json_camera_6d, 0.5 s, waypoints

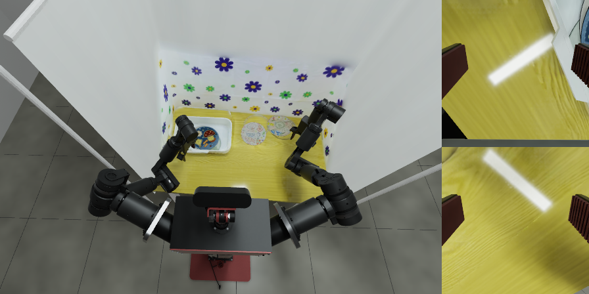R 452 -19 1312, 1 47 88, 71 62 -34, 86. L -185 40 1289, -5 43 90, 50 -77 39, 86. Camera 1285, 0 -46 -89
{"right": {"position": [0.452, -0.019, 1.312], "rotation": [0.704, -0.629, 0.329, 0.710, 0.619, -0.335], "gripper": 0.086}, "left": {"position": [-0.185, 0.040, 1.289], "rotation": [-0.862, -0.475, 0.178, 0.505, -0.769, 0.392], "gripper": 0.086}}

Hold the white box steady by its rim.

{"right": {"position": [0.452, -0.019, 1.312], "rotation": [0.704, -0.629, 0.329, 0.710, 0.619, -0.336], "gripper": 0.086}, "left": {"position": [-0.218, -0.017, 1.300], "rotation": [-0.998, -0.051, 0.027, 0.058, -0.886, 0.460], "gripper": 0.086}}
